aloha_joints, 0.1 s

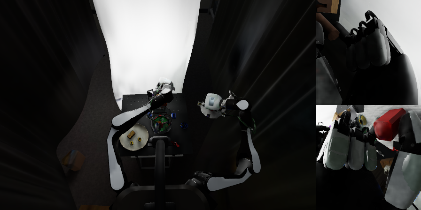R joints 34 -37 77 -154 78 27, 451 -340 216, -1 0 -100, -49 -87 1, 27, tips 40 97 68, 43 48 76, 23 76 1, 39 72 -12, 53 71 -25. L joints -3 -108 97 58 57 13, 570 -39 195, -4 -24 -97, 99 -11 -1, 18, tips 34 -94 74, 36 -54 81, 15 -76 10, 31 -76 -4, 44 -76 -15. Camera -127 35 1157, 54 -3 -84, -4 -100 1
[-0.051, -1.886, 1.693, 1.011, 1.003, 0.220, 0.19, 0.034, -0.094, 0.074, 0.036, -0.054, 0.081, 0.015, -0.076, 0.010, 0.031, -0.076, -0.004, 0.044, -0.076, -0.015, 0.595, -0.652, 1.350, -2.685, 1.363, 0.463, 0.28, 0.040, 0.097, 0.068, 0.043, 0.048, 0.076, 0.023, 0.076, 0.001, 0.039, 0.072, -0.012, 0.053, 0.071, -0.025]

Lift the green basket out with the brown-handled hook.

[-0.169, -1.887, 1.688, 0.953, 1.069, 0.309, 0.00, 0.034, -0.094, 0.074, 0.036, -0.054, 0.081, 0.015, -0.076, 0.010, 0.031, -0.076, -0.004, 0.044, -0.076, -0.015, 0.595, -0.652, 1.350, -2.685, 1.363, 0.463, 0.00, 0.040, 0.097, 0.068, 0.043, 0.048, 0.076, 0.023, 0.076, 0.001, 0.039, 0.072, -0.012, 0.053, 0.071, -0.025]
